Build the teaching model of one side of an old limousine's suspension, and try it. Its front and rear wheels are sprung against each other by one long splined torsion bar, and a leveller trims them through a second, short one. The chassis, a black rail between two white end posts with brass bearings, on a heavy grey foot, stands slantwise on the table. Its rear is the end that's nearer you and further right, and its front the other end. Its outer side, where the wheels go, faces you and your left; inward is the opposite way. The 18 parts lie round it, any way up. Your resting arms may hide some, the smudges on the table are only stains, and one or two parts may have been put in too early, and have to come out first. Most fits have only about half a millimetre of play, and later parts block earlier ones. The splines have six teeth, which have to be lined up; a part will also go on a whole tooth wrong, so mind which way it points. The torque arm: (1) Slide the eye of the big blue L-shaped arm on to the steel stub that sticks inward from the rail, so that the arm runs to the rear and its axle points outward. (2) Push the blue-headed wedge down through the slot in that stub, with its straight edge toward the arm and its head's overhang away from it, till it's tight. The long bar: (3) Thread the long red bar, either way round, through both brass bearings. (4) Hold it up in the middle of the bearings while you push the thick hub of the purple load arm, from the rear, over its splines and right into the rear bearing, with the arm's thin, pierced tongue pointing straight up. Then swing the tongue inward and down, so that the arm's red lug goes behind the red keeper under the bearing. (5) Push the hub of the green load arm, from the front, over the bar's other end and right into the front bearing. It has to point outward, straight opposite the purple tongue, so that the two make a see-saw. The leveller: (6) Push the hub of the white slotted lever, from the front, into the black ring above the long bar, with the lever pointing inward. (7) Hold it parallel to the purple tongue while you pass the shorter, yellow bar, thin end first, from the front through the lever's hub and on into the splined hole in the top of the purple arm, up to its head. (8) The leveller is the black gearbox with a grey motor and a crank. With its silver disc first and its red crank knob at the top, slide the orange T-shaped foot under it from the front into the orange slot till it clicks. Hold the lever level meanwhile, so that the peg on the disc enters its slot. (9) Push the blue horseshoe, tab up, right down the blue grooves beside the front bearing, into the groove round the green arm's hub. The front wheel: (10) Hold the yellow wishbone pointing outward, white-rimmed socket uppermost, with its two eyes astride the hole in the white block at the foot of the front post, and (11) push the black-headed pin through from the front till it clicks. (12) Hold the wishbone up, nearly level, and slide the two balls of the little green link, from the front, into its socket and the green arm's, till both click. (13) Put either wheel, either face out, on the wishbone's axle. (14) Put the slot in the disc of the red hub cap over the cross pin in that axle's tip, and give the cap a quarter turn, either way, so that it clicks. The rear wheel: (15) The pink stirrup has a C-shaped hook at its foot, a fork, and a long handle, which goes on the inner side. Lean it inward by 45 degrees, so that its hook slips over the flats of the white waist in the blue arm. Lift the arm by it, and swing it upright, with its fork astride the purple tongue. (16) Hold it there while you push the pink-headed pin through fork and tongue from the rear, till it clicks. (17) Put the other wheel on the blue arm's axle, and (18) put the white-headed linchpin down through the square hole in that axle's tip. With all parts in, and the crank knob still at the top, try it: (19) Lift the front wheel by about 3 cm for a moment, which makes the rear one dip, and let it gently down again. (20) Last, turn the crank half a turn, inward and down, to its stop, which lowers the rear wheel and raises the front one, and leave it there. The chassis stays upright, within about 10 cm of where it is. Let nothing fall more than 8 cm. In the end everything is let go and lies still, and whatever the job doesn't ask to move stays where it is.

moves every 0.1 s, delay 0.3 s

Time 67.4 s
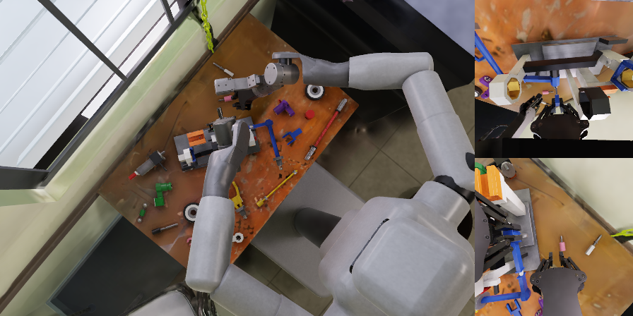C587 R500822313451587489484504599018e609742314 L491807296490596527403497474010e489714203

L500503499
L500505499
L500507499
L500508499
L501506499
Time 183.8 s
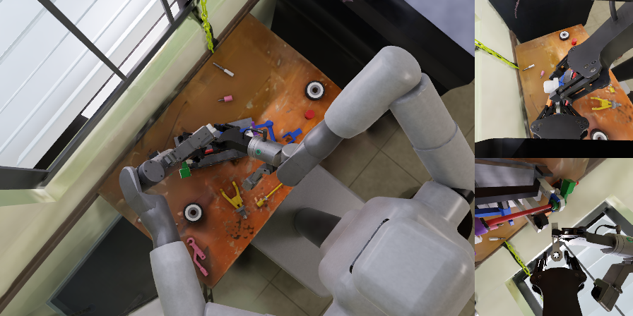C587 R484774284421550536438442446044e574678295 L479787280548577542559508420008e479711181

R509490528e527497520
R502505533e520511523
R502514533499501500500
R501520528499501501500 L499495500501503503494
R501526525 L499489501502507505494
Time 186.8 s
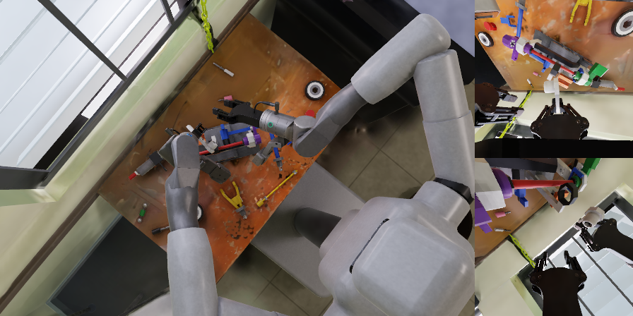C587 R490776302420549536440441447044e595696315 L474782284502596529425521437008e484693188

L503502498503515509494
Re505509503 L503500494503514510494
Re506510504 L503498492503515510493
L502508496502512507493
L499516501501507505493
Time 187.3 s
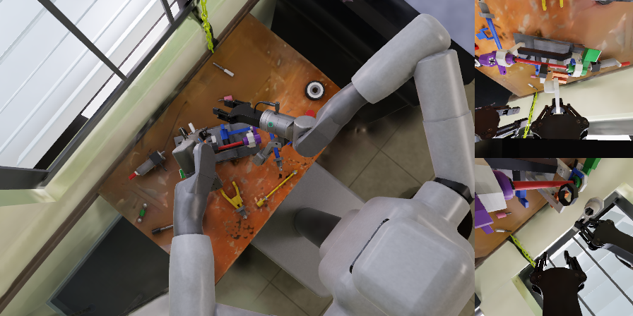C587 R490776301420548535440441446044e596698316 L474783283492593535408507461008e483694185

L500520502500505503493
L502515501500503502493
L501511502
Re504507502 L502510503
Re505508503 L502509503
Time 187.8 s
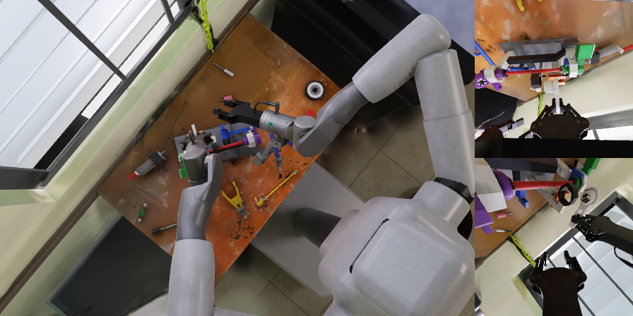C587 R490776301420549535440440447044e597700317 L474788283488591540403499474008e482695183

L501508503
L501508503
L502508503
L501507502
L500505501
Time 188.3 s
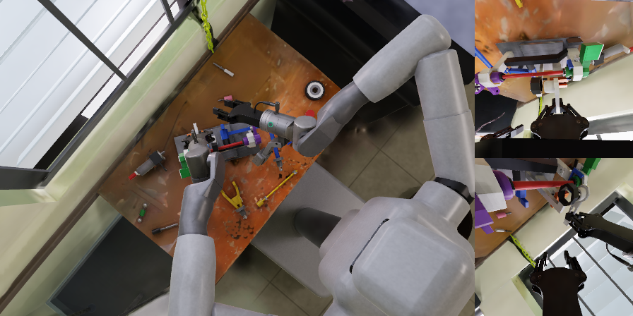C587 R490776301420549535440440447044e598702318 L475792285488591540403499474008e482697185

L500503500
hold
hold
hold
hold
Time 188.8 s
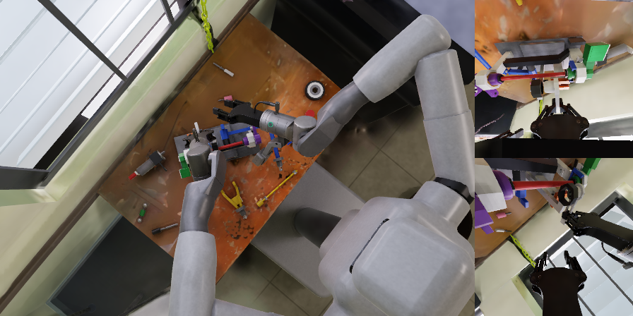C587 R490776301420549535440440447044e598702318 L475794286488591539403498475008e482698187

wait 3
L501500501499500499493
L503499502
L503499502
L502499501
L503499501
L505499502
L507499502
L508499502
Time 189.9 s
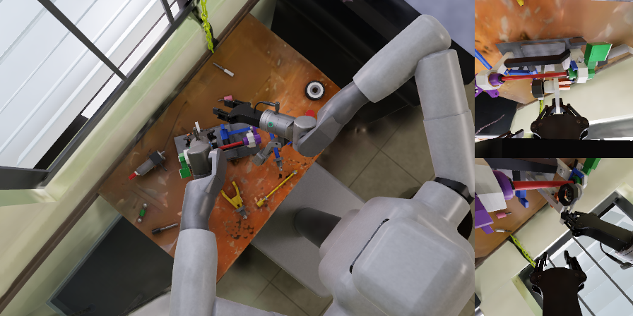C587 R490776301420549535440440447044e598702318 L476794286489592538403499474008e483698188

L506499502
L506499502
L505499502
L505499502
L505499502
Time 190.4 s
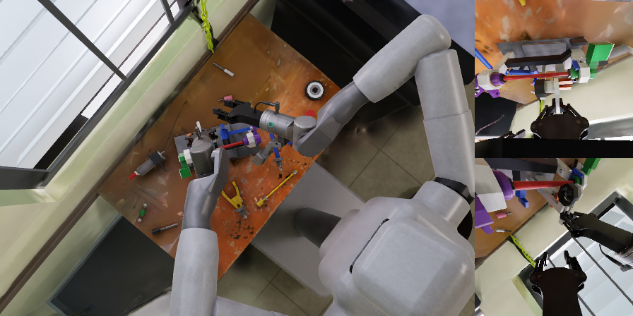C587 R490776301420549535440440447044e598702318 L477794287488592538403498474008e483698188

L505499502
L505499501
L504499501
L504499501
L504500501
L504500501
L504499501
L504499501
L504500501
L503500501
L503500501
L503500501
L503499501
L503500502499501499494
L503500503
L500499501
L499498500
L499498499
L499498498
L497500498
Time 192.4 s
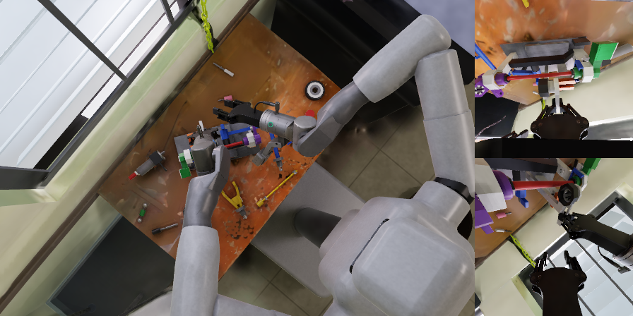C587 R490776301420549535440440447044e598702318 L478794287490592537403499475008e483698189

L497501499
L497501500
L496501501
L498499500
L498498500
L498498500
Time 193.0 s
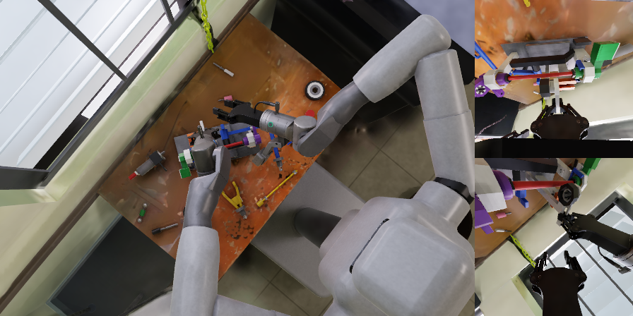C587 R490776301420549535440440447044e598702318 L479794287490592537403500475008e483698189

L498499500
L498499500
L498498500
L498498500
L498499500
L498499500
L498498500
L498498499
L498499499
L497498500
L497498500
L497499499
L500499500
L503499501
L503499501
L504499501
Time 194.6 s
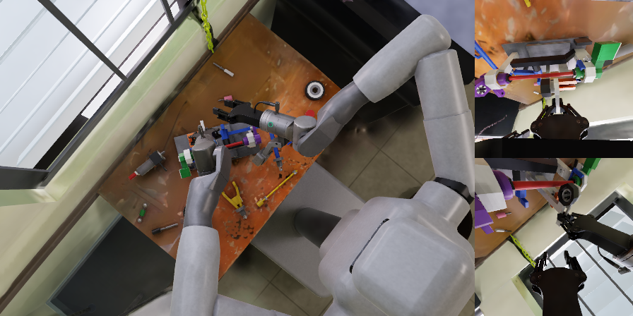C587 R490776301420549535440440447044e598702318 L479794287490592538403499475008e483698189

L504499501
L503499501
L502499501
L502499501
L502499501
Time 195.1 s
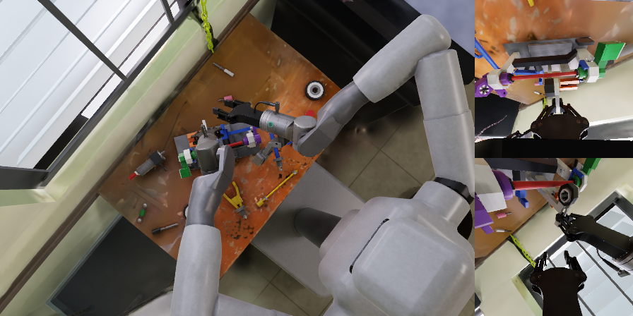C587 R490776301420549535440440447044e599702318 L481794288489592537403499475008e483698190

L502499501
L502499501
L502499501
L502499501
L502499501
L502499501
L502499500
L502499500
L502499501
hold
R499503498496498502500 L501499501502500500494
R498506496492497504500 L500499501503500500494
R499510497488496506500
R498512495486495508500
R499515497485495507495
R499515495485494507495
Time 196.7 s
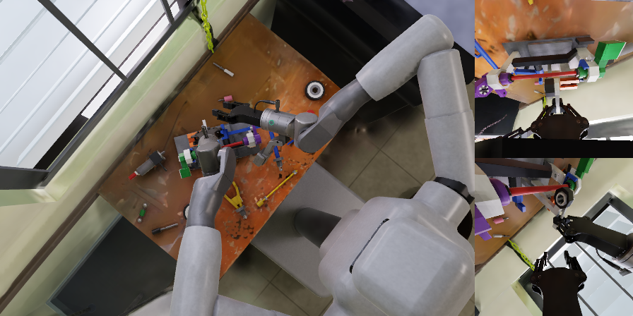C587 R489778299415547526447431450044e603707319 L481794288488591539403498475008e483698189

R499514496485495508494
R499515496486495507500
R500511499491497504500
R499508500493498503500
R498506497492497504500
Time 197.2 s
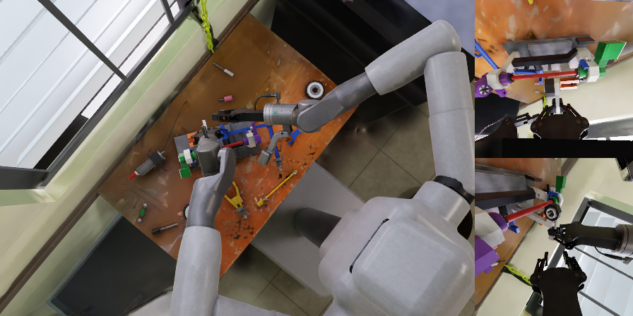C587 R487784295407537504464413466038e612717321 L481794288488591539403499475008e483698189

R499508498492497504500
R499507499493498503500
R499507499494498503500
R498506497493497504500
R499507497493497504500
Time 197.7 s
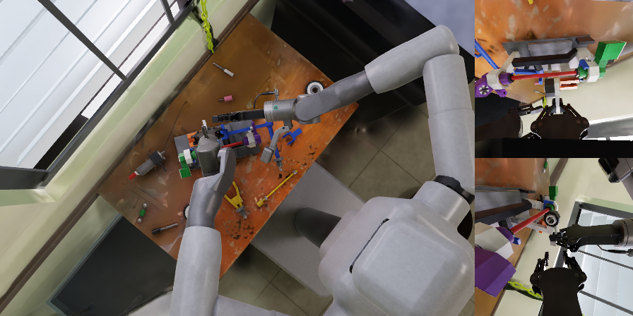C587 R487788294405531494471407476037e614723320 L481794288488591539403499475008e483698189

R499504498496499502500
R499502499
hold
hold
hold
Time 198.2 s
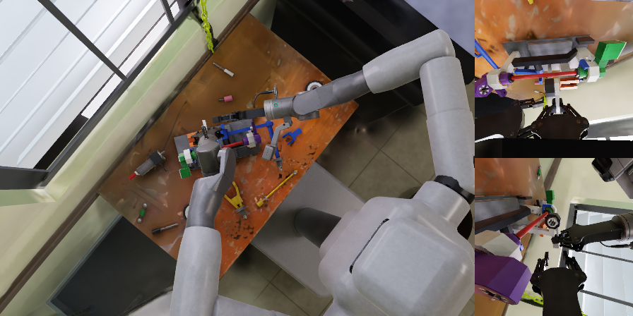C587 R486790294404525489477404483037e613726319 L481794288489591539403499475008e483698189

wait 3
R492502499
R485504498501500500500
R488502498
R491502499
R491502500501500500500
R491502498
R492502499
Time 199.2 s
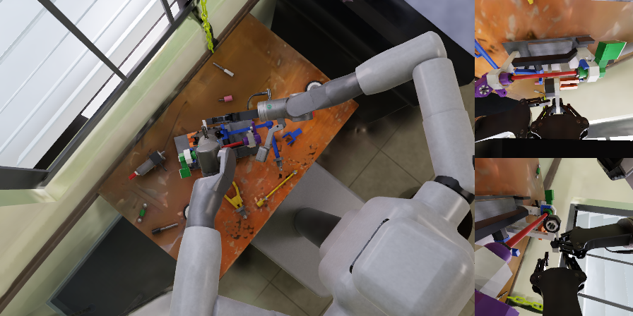C587 R481791293404525489477404482037e609727319 L481794288489591539403499475008e483698189

R493502499501500500500
R493499499501500500495
R493496498501500501495
R495495499
R498497500
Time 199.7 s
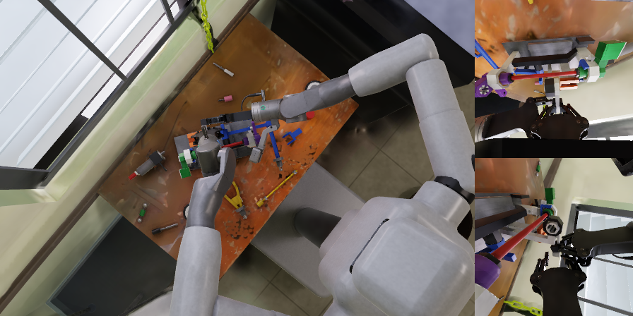C587 R477791292404526489476405481036e605728318 L481794288489591539403499475008e483698189

hold
hold
hold
L502487495501500500516
L503474489501500500516
L500463478500494500518
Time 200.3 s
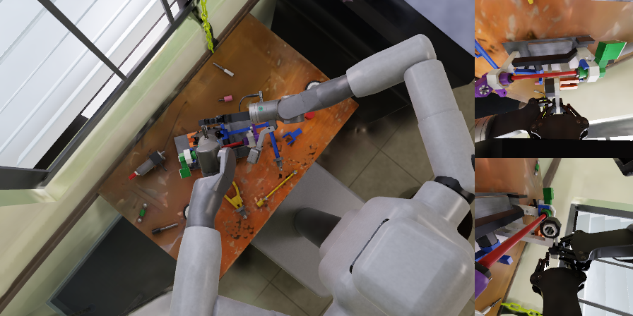C587 R476791292404525490477405481033e604728318 L481794288489591539403499475008e483697187

L492460470500487500509
L490462469501484500506
L490467468501482500500
L494478470501481499500
L497486473501482498500
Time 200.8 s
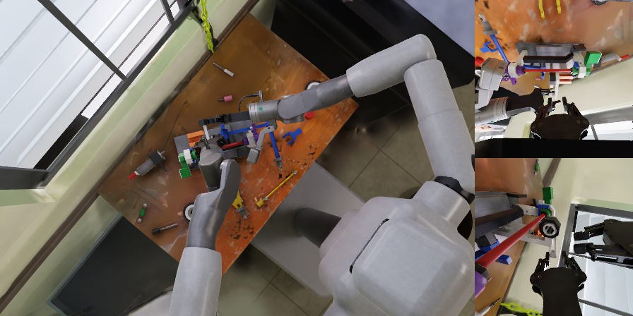C587 R476790292404525490477405480033e604728318 L482777277485591538408502460029e482689177

L502499475500482496500
L505508477500482495500
L508514478499482495500e495510491
L508516477499482495500e495512493
L511517479500483494500
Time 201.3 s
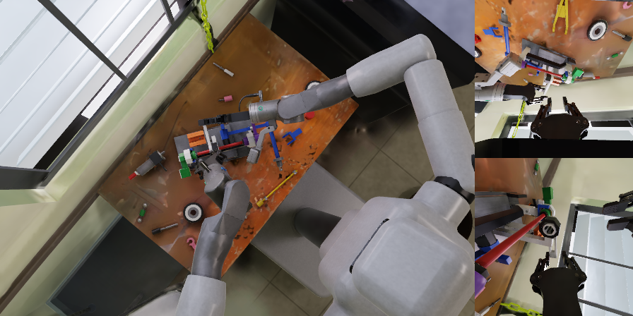C587 R476790292404525490477405480033e604728318 L483772264480592534427509432029e482685167

L510516478499482494500
L510516478499482494500
L509516479500482494500
L510518478499482494500
L511518479499482494500
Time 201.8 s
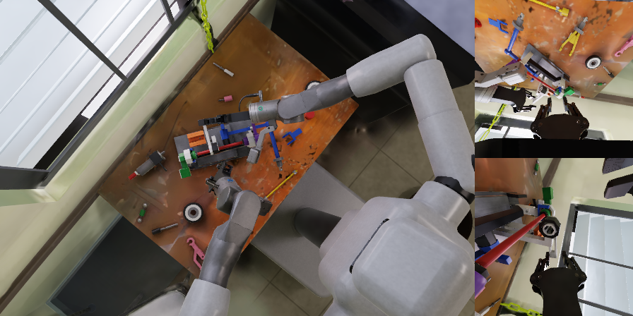C587 R476790292404525490477405480033e604728318 L489780254480594527456516412029e480690164

L513519480499483494500
L514520481498483494500
L515522483498482494500e497511507
L516523485498482494500
L518526485497483494500
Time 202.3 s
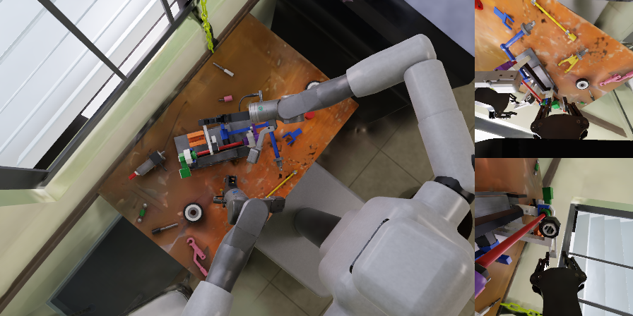C587 R476790292404525490477405480033e604728318 L496789244482596520489518402029e478695164

L519527486497483494500
L521528488496483494500
L522529489496483494500
L522530490496483494500
L521529490496483493500
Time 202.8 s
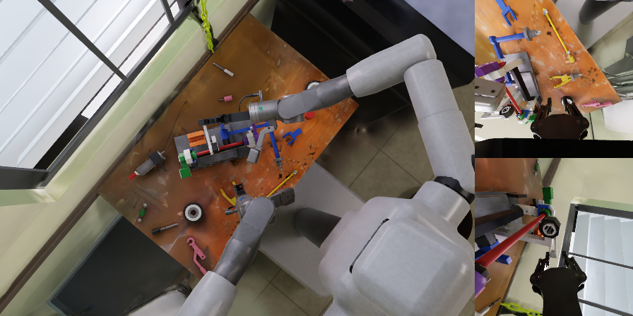C587 R476790292404525490477405480033e604728318 L505801238487599511524514404029e477705168

L513519494497489496500
L511517495498491497500
L512517495498490496500
L512518493497491496500
L508514496498493497500e502511504
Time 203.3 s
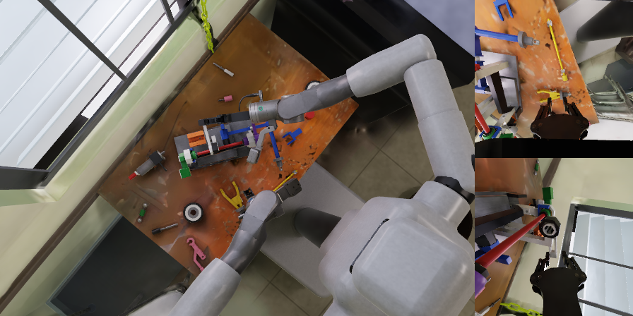C587 R476790292404525490477405480033e604728318 L514812235493600505548507413029e477719172

L507512496498494498500e501498508
L503510496498495499500
L501507498499496500500
L502507497499496499500
L500507497499497500500
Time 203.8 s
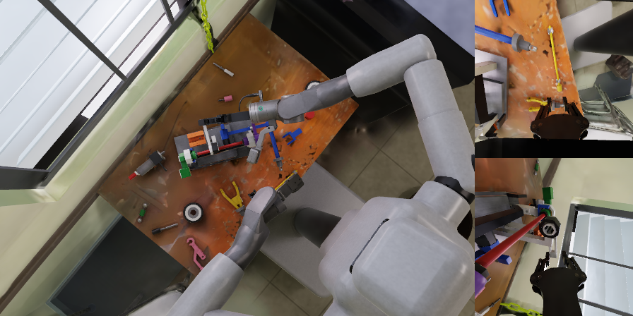C587 R476790292404525490477405480033e604728318 L519818233498600501559502419029e478724174

L501508497499496499500
L502507497498497499500
L500505497e500497504
L498503498
L496501500
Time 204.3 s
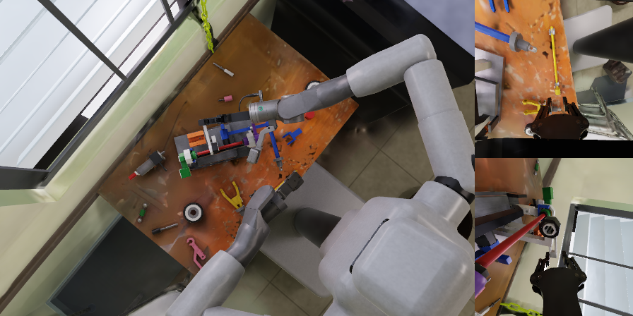C587 R476790292404525490477405480033e604728318 L521821232500600499564499423029e478724176

L497501500
L498501499
L498502498
L498502498
L498501499
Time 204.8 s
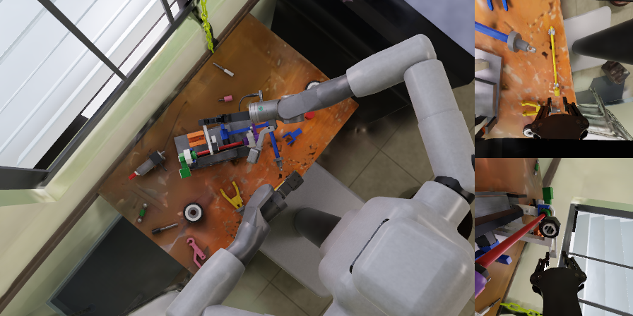C587 R476790292404525490477405480033e604728318 L521821232500600499564499423029e478724177

L498501499
L498501499
L498501499
L498501499
L498501499
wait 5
L500508499
L500515498
L501514497
L502511498499499500495e502497509
L501510499500499501495e502493511
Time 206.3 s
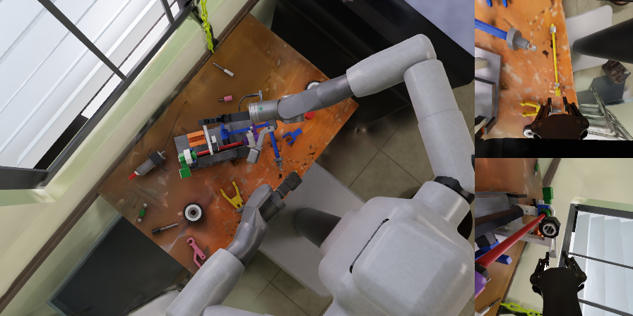C587 R476790292404525490477405480033e604728318 L520824231500600499565499424029e478724177

L498508500
L500507500
L501506500
L502507499e502491511
L502508500e502489513
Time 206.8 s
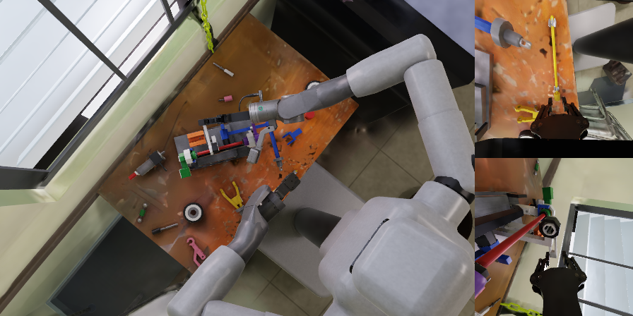C587 R476790292404525490477405480033e604728318 L520829231499600499566500425026e479723180

L497505501
L499502500
hold
L500501500499501500475
L500501500499501500475
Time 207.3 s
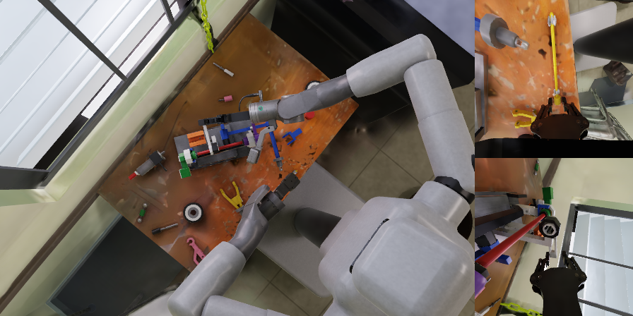C587 R476790292404525490477405480033e604728318 L521831231499600499566499424025e480722183

L500500501500500500486
L501500500500500500486
L501500500500500500486
hold
hold
